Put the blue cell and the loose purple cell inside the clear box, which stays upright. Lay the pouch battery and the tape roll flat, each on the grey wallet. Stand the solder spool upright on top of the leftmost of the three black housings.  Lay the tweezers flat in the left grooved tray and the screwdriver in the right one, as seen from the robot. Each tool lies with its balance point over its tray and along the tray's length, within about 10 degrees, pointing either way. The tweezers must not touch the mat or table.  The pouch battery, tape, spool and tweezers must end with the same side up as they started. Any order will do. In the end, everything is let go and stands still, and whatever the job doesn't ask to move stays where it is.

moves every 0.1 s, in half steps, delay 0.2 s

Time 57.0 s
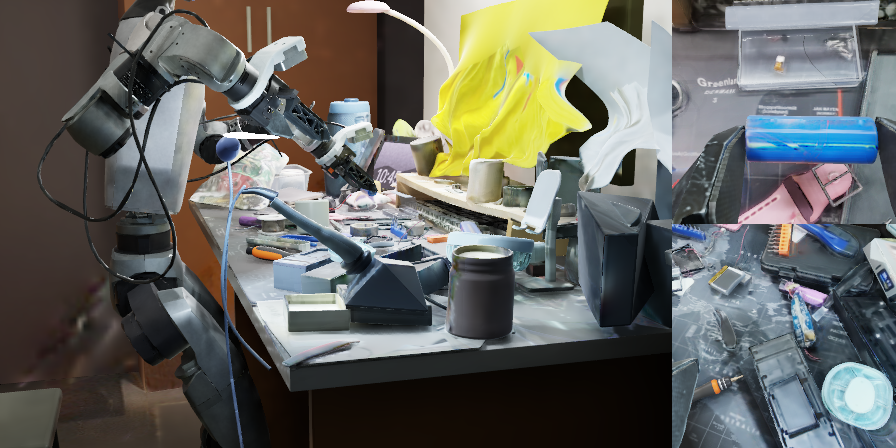C510 R492520520566558547557503418082e426513505 L517554639570568521528500404049e444529636

L555546520
L549540520
L539534519
L533526515
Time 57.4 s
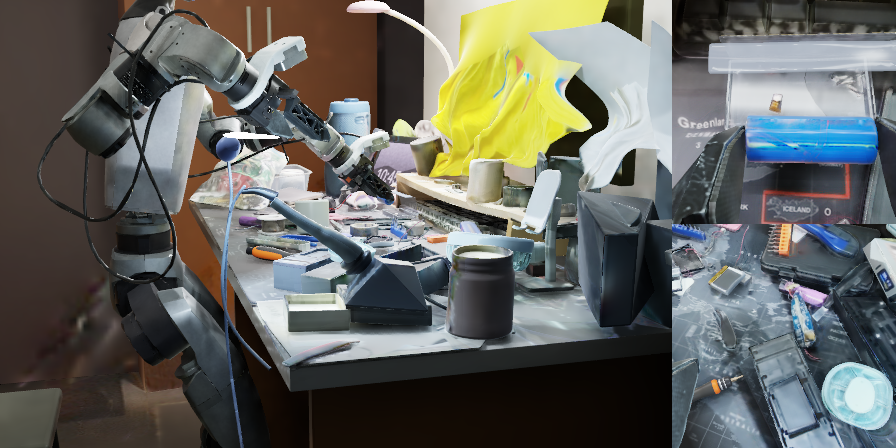C510 R492520520566558547557503418082e426513505 L525560641570568521530499405049e449527635

L531522512
L525518512
L519516512
L511508507
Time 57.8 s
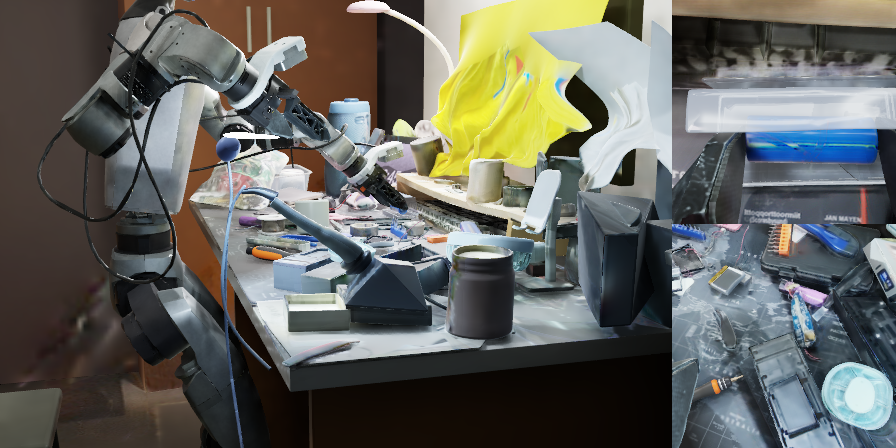C510 R492520520566558547557503418082e426513505 L531564643570569521530499405049e455524634

L506502502
hold
hold
L500502500502500502514
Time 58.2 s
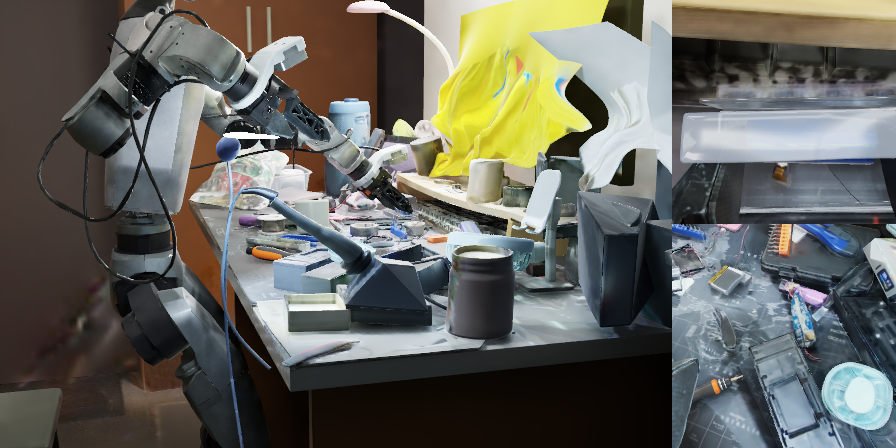C510 R492520520566558547557503418082e426513505 L533565645570568522531499405049e457522633

L500502500502500502507
L500502500502500502505
hold
hold
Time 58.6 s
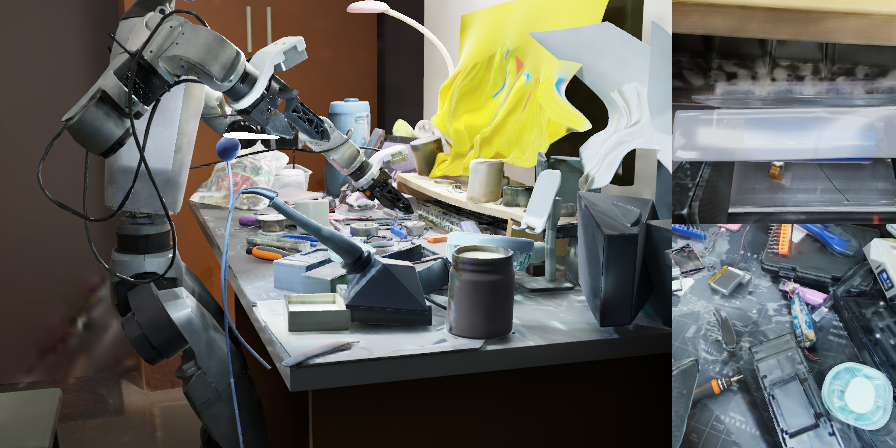C510 R492520520566558547557503418082e426513505 L533566644569569522531499405057e457522633

hold
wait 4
L494494498
L486488495
L475474488
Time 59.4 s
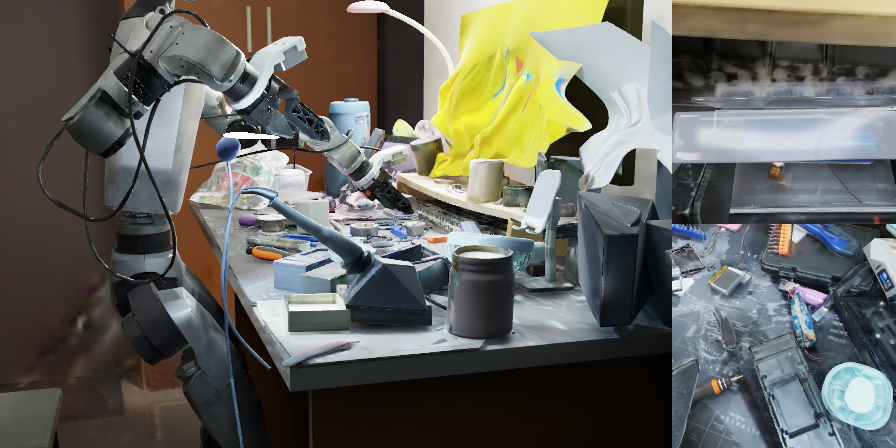C510 R492520520566558547557503418082e426513505 L533566645569569523531500405056e457522633

L465466489
L456448478498530496500
L448434468501562492500
L451430458504584494500
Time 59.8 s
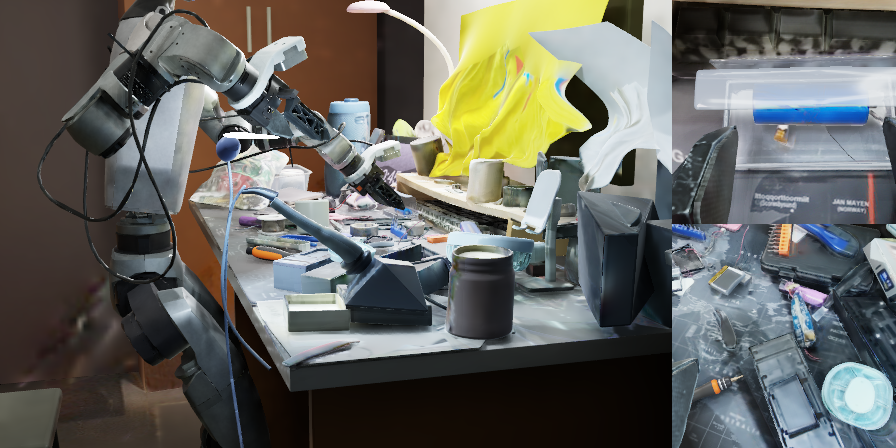C510 R492520520566558547557503418082e426513505 L528562643569569522529502404056e452524636

L457438440506594500500
L453456440507592509500
L448466446509588513500
L442482445509588517500
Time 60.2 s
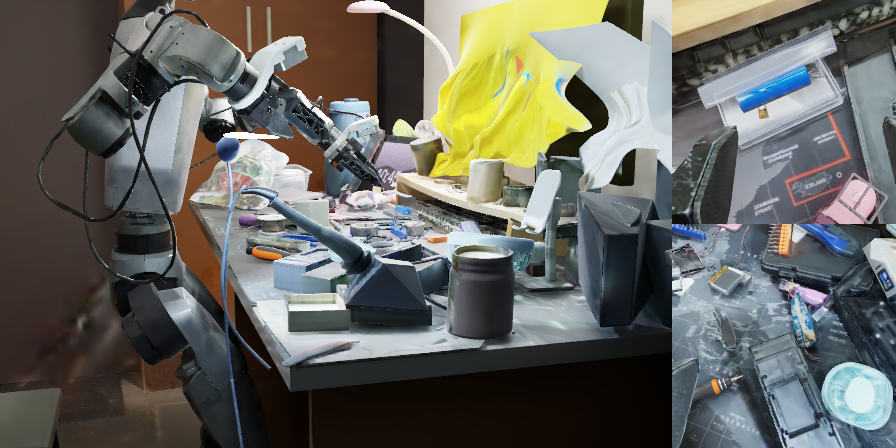C510 R492520520566558547557503418082e426513505 L520550639573567491482506402056e443517649

L434496447510590523500
L432520450516588527483
L433536459522586530483e522486496
L444546476524572526478
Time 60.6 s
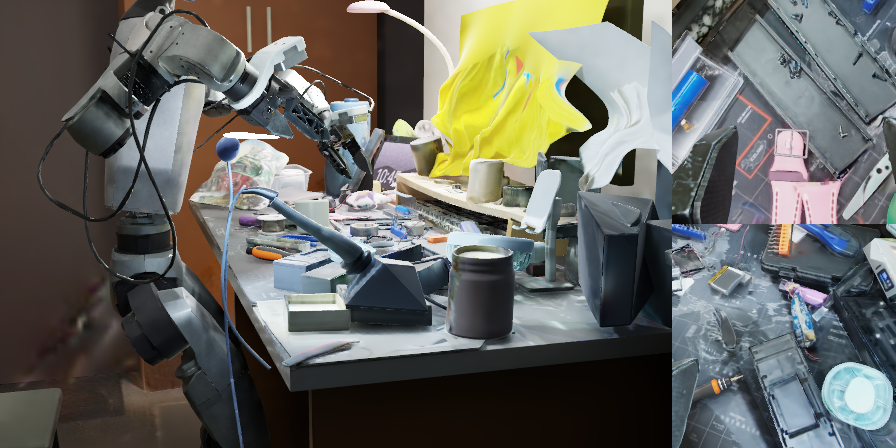C510 R492520520566558547557503418082e426513505 L510546629551576460432507427053e443507655

L457544487524562522486
L470532494519546516487
L480524496515534513493
L490512503508516507500
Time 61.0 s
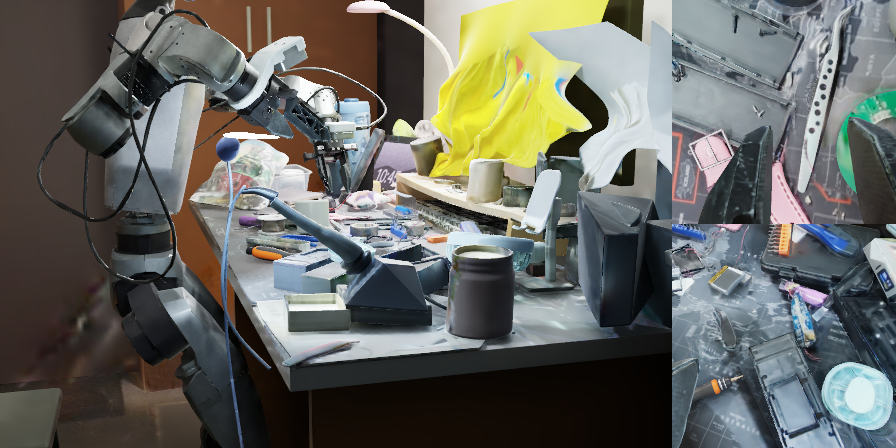C510 R492520520566558547557503418082e426513505 L501553622518587455406502465026e447505653

L498502506
L502498506
L504496506
L504496506
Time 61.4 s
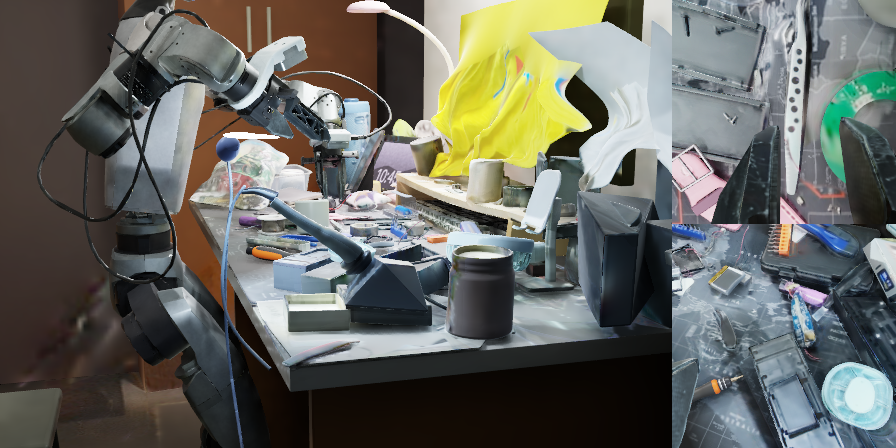C510 R492520520566558547557503418082e426513505 L498556622509590458403499477021e450505652

L504496506
L504496504
L504496502
hold
hold
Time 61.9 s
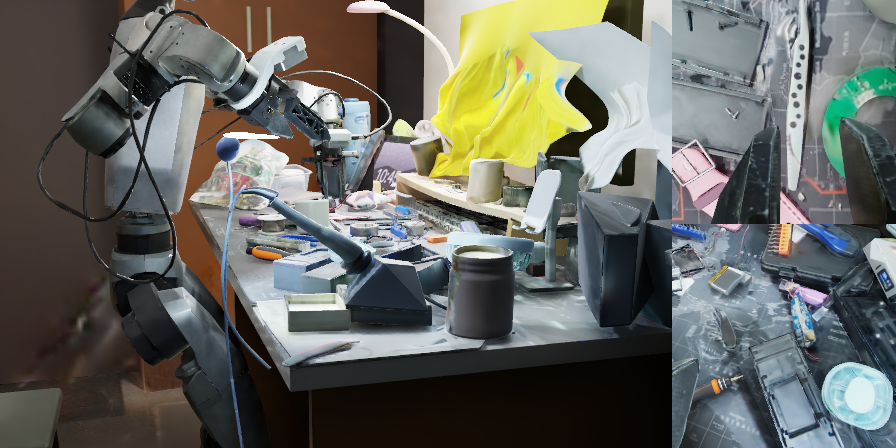C510 R492520520566558547557503418082e426513505 L498556622510590458403499476021e450505652

hold
hold
L506512478500502500500
L511524457500504500500
L511546461500504502500
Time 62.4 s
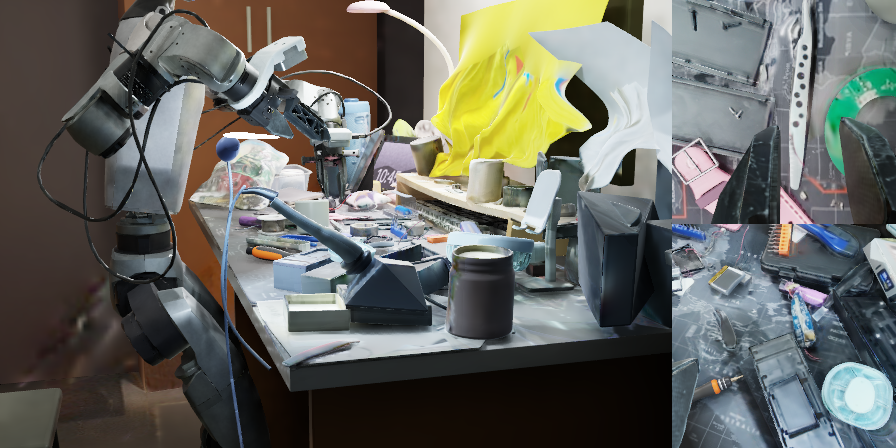C510 R492520520566558547557503418082e426513505 L499555622510590457403499476021e450506651

L508562477502504502500
L505556492
L502546498
L500526502
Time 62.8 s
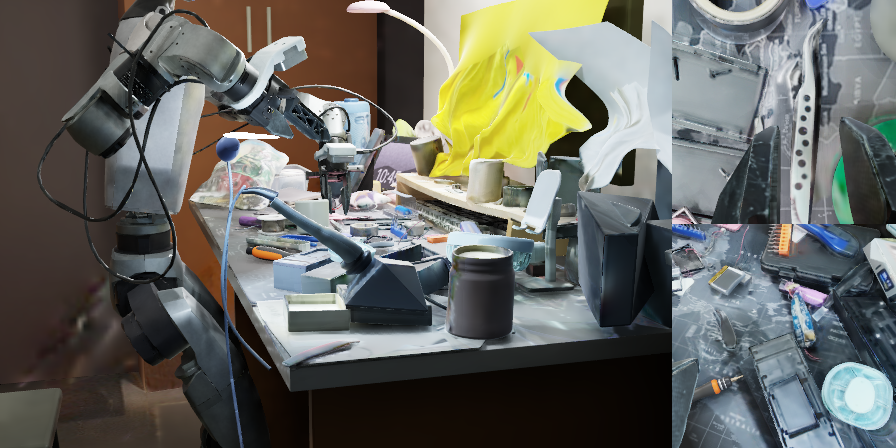C510 R492520520566558547557503418082e426513505 L500563616508589456403498478021e453510648

L500514500
L498506498
L498504496
L496502496
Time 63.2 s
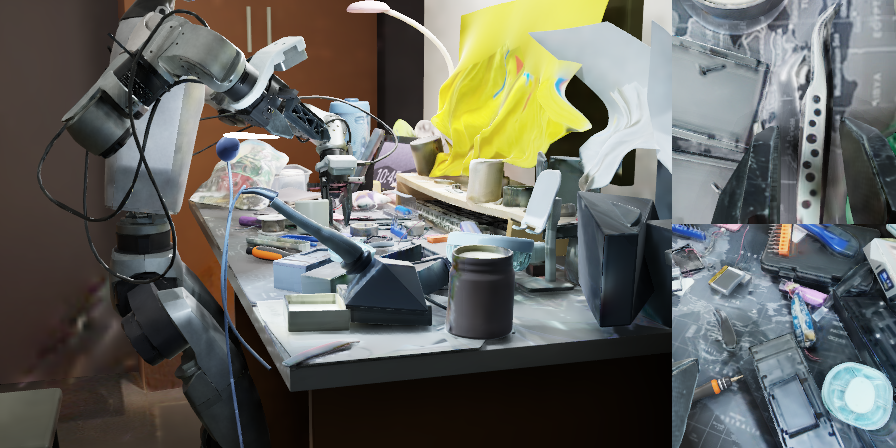C510 R492520520566558547557503418082e426513505 L501567616508590456402498478021e453512646

L496504496
L498502496502502500479
L498502498502500500479
L496502498500500502491
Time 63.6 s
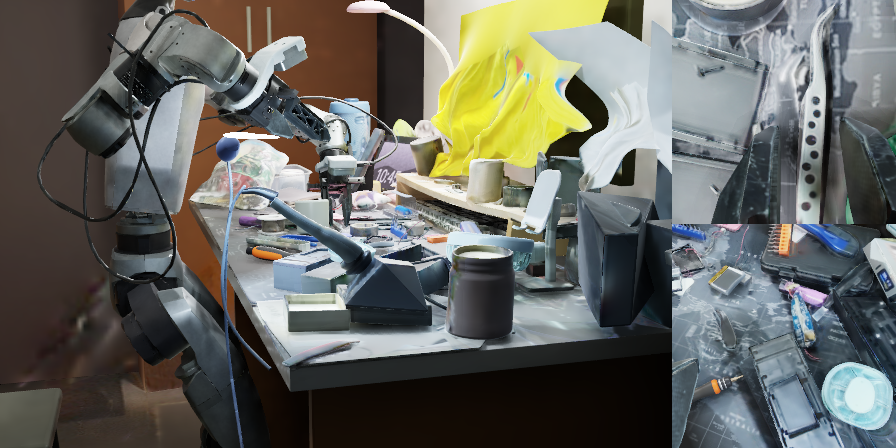C510 R492520520566558547557503418082e426513505 L501567616508590456402499478015e453512646

L498502498500500500491
L498502500500500500491
hold
hold
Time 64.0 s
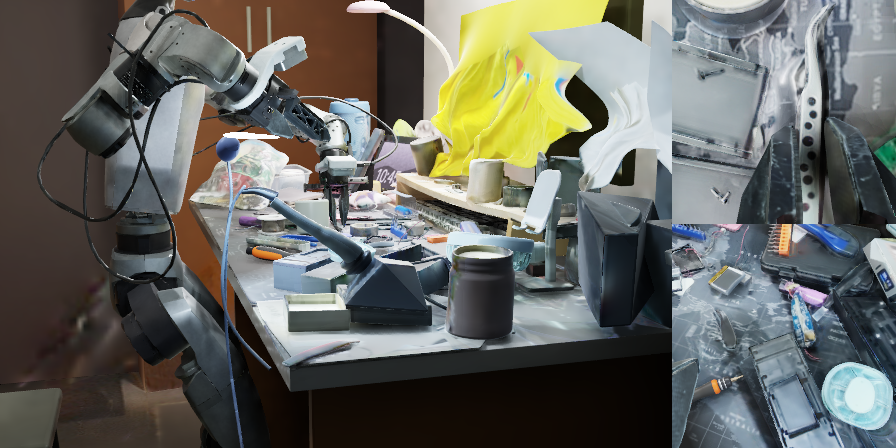C510 R492520520566558547557503418082e426513505 L501567615508590457402499479009e454512646

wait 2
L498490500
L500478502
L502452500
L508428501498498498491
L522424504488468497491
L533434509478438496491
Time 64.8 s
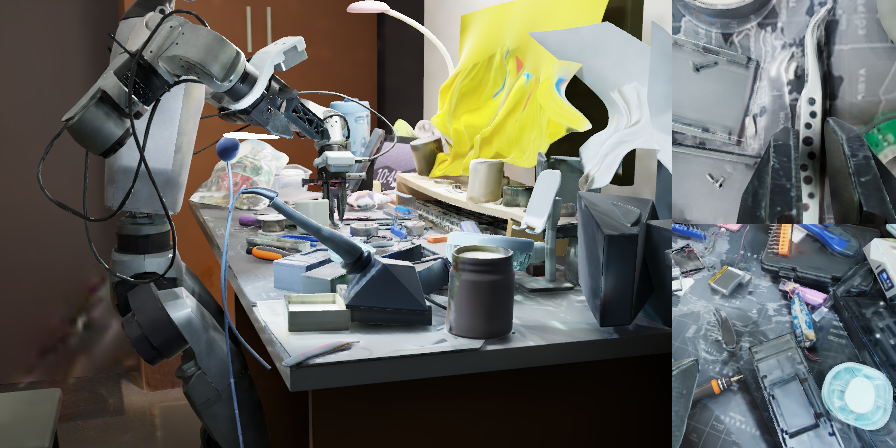C510 R492520520566558547557503418082e426513505 L500564616507591458402498479009e453510647

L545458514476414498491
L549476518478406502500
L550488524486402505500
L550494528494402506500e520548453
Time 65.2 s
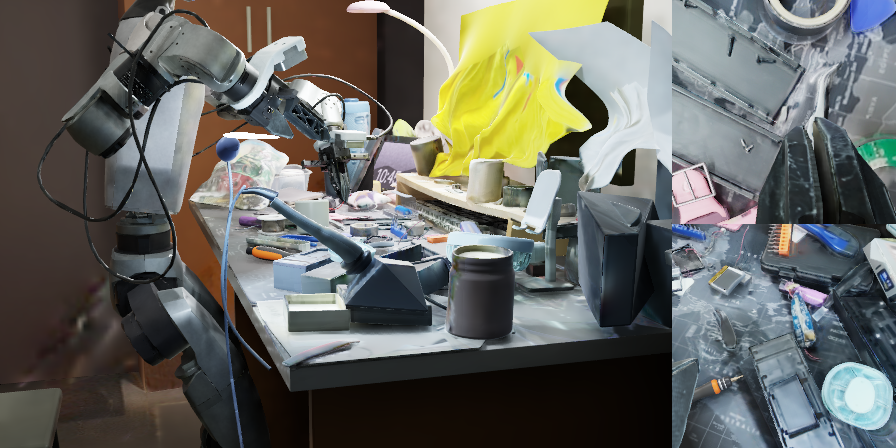C510 R492520520566558547557503418082e426513505 L504556618523586455417494445000e451509649

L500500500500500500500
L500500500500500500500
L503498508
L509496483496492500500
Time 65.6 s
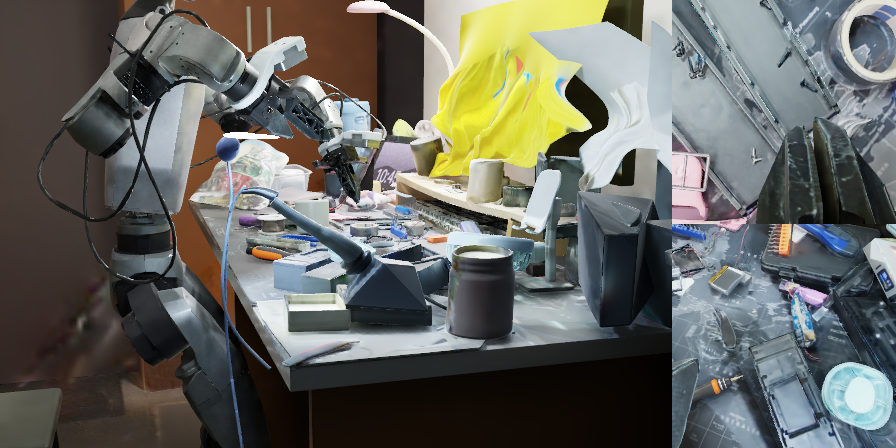C510 R492520520566558547557503418082e426513505 L509557619535585461440489421000e453515645

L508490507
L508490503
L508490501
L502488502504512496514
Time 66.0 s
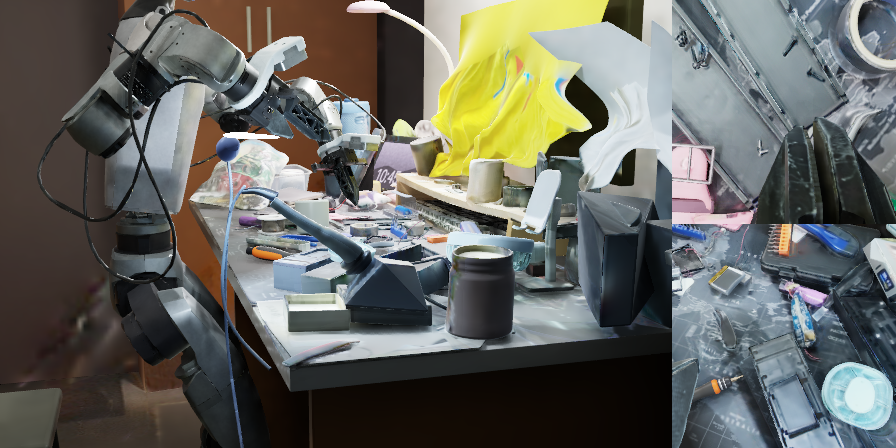C510 R492520520566558547557503418082e426513505 L508558618534586462441488420000e453515645

L494488502508526497507
L480490498516550497507
L470494496522566500500
L468496495524568500508
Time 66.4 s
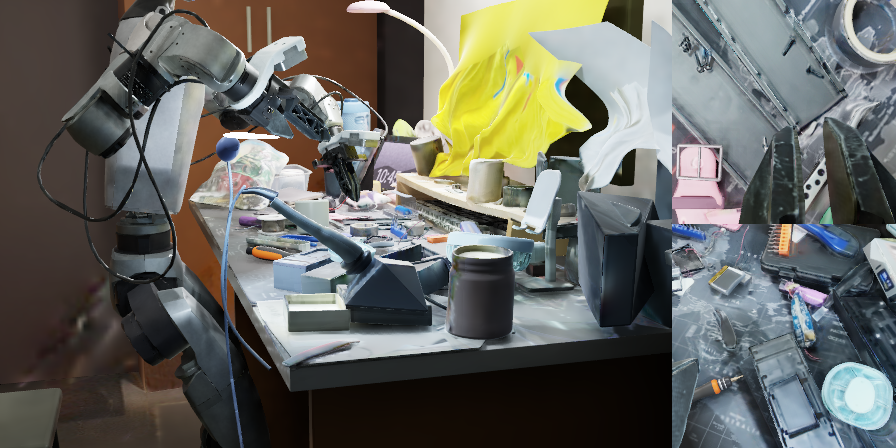C510 R492520520566558547557503418082e426513505 L508556619532587461434491425008e453512647

L468500495524566502506
L476502498520552504506
L482500503516540503500
L490502503508522503500
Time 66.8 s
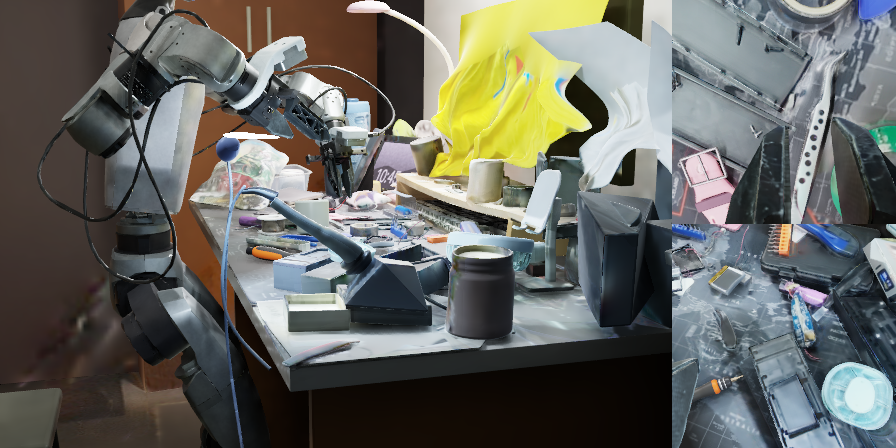C510 R492520520566558547557503418082e426513505 L503554618517591463411499455015e454506649

L498500506504508500500
L502500504
L504498504
L504498504
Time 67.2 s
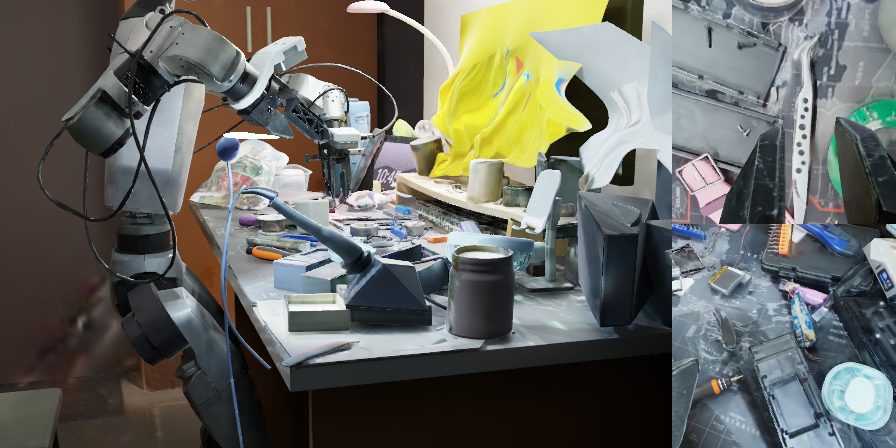C510 R492520520566558547557503418082e426513505 L501555618511593465405499467017e454504649

L502498504
L502498504
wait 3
L500520496500502500500
L501542492500504502500
L501558492
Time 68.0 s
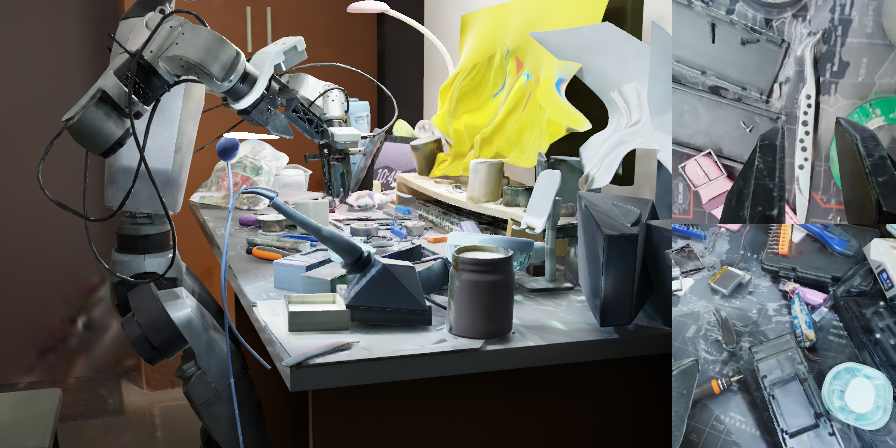C510 R492520520566558547557503418082e426513505 L501555619512593466406500467017e454505649

L501562492502504502500
L500552496
L500542498
L498524502
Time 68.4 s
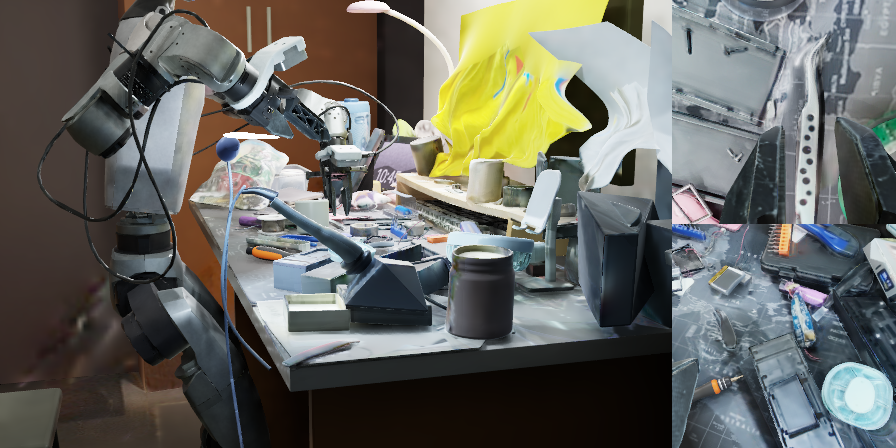C510 R492520520566558547557503418082e426513505 L502564617510593466405499469017e455508647

L496512500
L496506498
L496506498
L496506498
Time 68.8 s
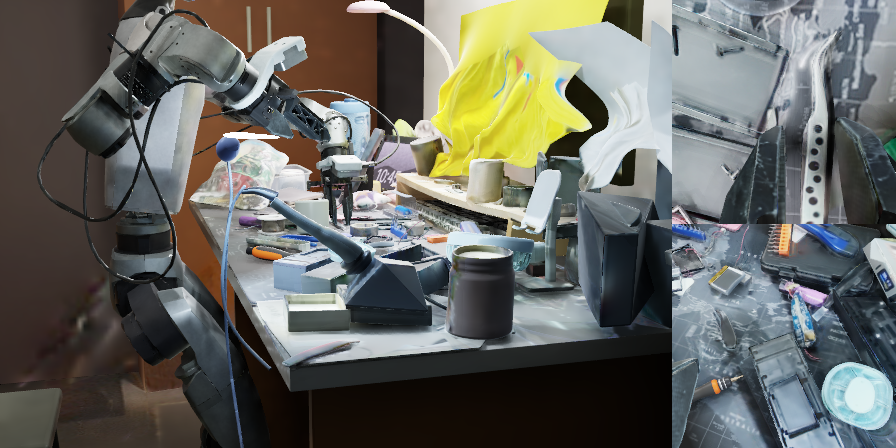C510 R492520520566558547557503418082e426513505 L502567617510594466405499470017e455510646

L496506498
L496504498500500502482
L498502498500500502482
L496502498500500502491
L496502500500500502492
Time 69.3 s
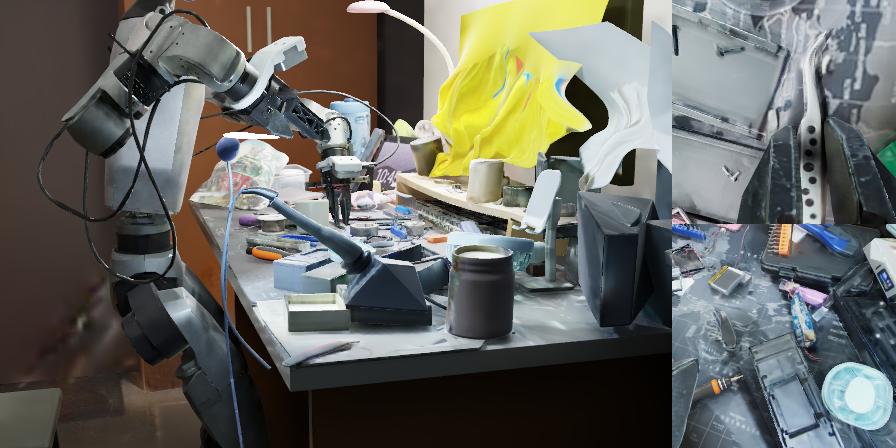C510 R492520520566558547557503418082e426513505 L502567617510594467405500470009e455510646

L496502500500500502492
L496502498
L496502500
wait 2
L498498500
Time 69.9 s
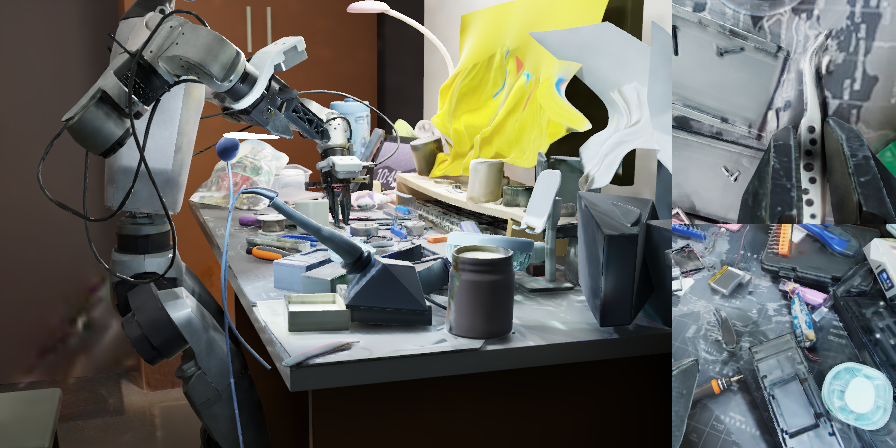C510 R492520520566558547557503418082e426513505 L502567617510594467405500470009e455510646

L500492500
L500488500
L504484502
L510480503
L512476501
L512480501
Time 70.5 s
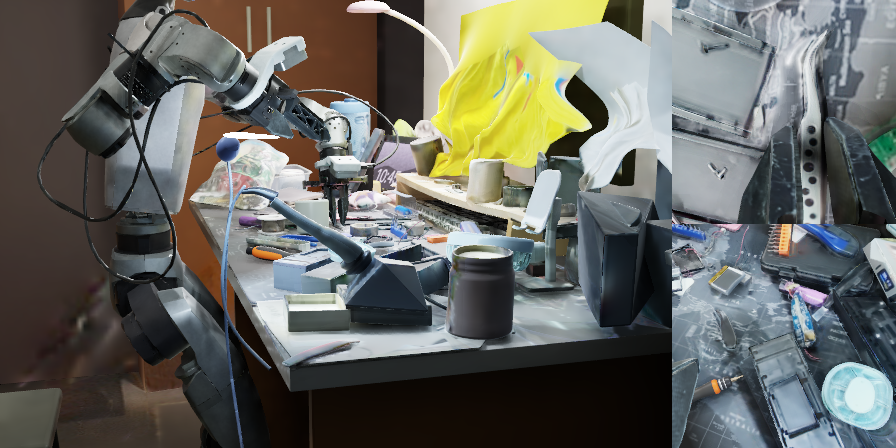C510 R492520520566558547557503418082e426513505 L500567617508594467405497470009e455510646

L512484501500500494492
L512486501500500494492
L512488501500500494492
L512488503500498494492
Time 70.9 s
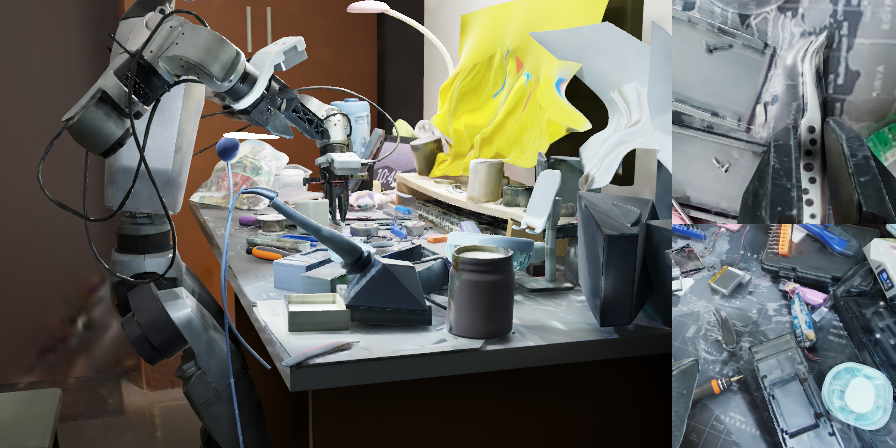C510 R492520520566558547557503418082e426513505 L500566617507594467405497470009e456509646

L512488503498498494492
L510490501
L508492499
L504496498
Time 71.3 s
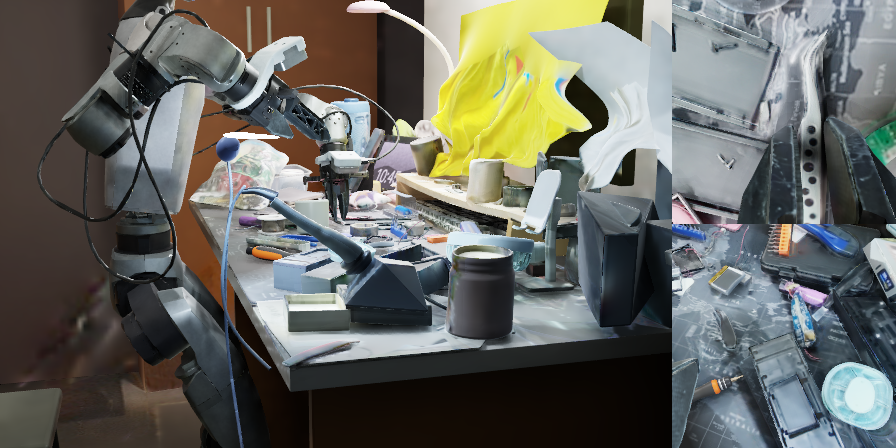C510 R492520520566558547557503418082e426513505 L501565617509594468405498470009e456509646

hold
hold
hold
hold
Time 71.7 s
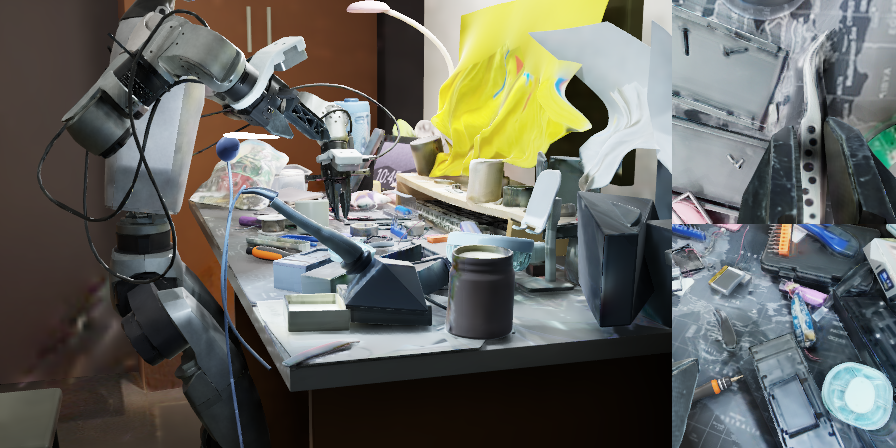C510 R492520520566558547557503418082e426513505 L502564617510594467405499470009e456509646

L504484502
L508468503500498500492
L515466507500478500492
L521474510500458502492
L533484517500430502492
L543490519500414502492
